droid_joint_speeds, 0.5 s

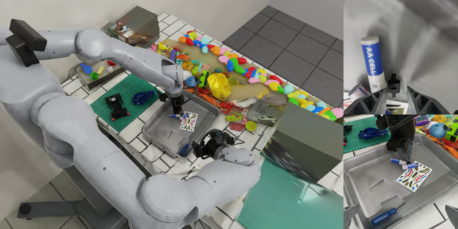R joints -14 0 -17 -83 58 -15 59, 357 -353 188, 34 72 -60, 91 -43 -1, 78. L joints 15 -110 47 -29 62 -47 4, 480 -138 20, 12 -15 -98, 75 66 -1, 18. Camera -79 -604 1050, 41 39 -82, 69 -73 0

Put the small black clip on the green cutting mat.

[0.00, 0.00, 0.00, 0.00, 0.00, 0.00, 0.00, 0.00, 0.04, -0.02, 0.02, 0.07, 0.02, 0.00, 0.04, 0.77]
